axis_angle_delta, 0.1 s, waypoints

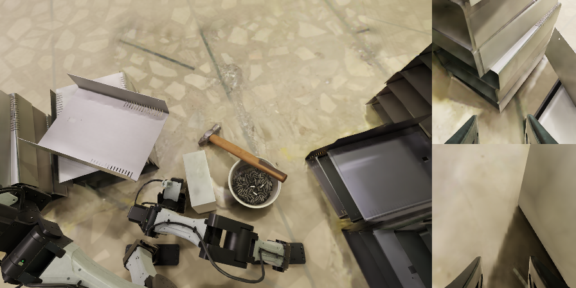R 231 137 53, 72 -18 -67, -23 -97 2, 36. L 156 479 369, 46 75 -47, 85 -53 -1, 37. Camera 67 -17 881, 40 1 -92, -1 -100 -1

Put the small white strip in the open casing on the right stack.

right position: -0.6 -1.0 -0.3; rotation: -0.38 -0.92 -0.04 3.7; gripper: 3.5
left position: -0.5 -0.9 -2.8; rotation: -0.67 0.63 -0.39 6.5; gripper: 3.8
